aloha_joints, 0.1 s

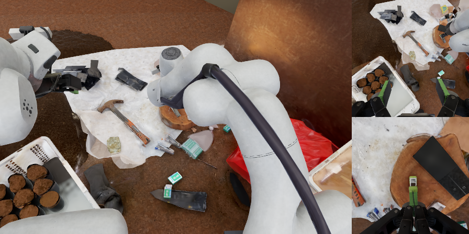R joints 24 55 -3 -91 -1 154 -5, 660 13 117, 14 0 -99, 49 -87 7, 0. L joints 6 -64 7 -161 0 126 8, 347 302 588, 49 -2 -87, 4 -100 5, 88. Camera -111 17 1144, 55 -2 -83, -3 -100 0
[0.105, -1.110, 0.120, -2.809, -0.002, 2.194, 0.148, 1.00, 0.426, 0.965, -0.050, -1.597, -0.026, 2.684, -0.088, 0.00]

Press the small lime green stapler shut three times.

[0.105, -1.110, 0.120, -2.809, -0.002, 2.194, 0.148, 1.00, 0.431, 1.012, -0.055, -1.528, -0.027, 2.649, -0.081, 0.00]
